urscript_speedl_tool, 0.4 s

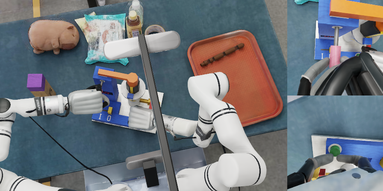R -9 1357 348, 1 99 14, -99 -1 12, 5, tips 4 100 114, -12 108 146, -14 79 83, -30 81 74, -49 81 77. L -157 1166 390, 23 90 37, 97 -19 -15, 17, tips 3 94 119, 26 112 142, 27 71 84, 38 79 72, 51 86 60. Camera 1417, 0 95 32, 100 0 0

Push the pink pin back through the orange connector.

speedl(in_tool([0.000, 0.000, 0.000, 0.00, 0.00, 0.00]), a=5) # right
rq_move(244) # right
set_thumb([0.000, 0.000, 0.000]) # right
set_index([0.000, 0.000, 0.000]) # right
set_middle([0.000, 0.000, 0.000]) # right
set_ring([0.000, 0.000, 0.000]) # right
set_little([0.000, 0.000, 0.000]) # right
speedl(in_tool([0.025, 0.000, 0.012, 0.00, 0.00, 0.00]), a=5) # left
rq_move(255) # left
set_thumb([0.000, 0.000, 0.000]) # left
set_index([0.000, 0.000, 0.000]) # left
set_middle([0.000, 0.000, 0.000]) # left
set_ring([0.000, 0.000, 0.000]) # left
set_little([0.000, 0.000, 0.000]) # left
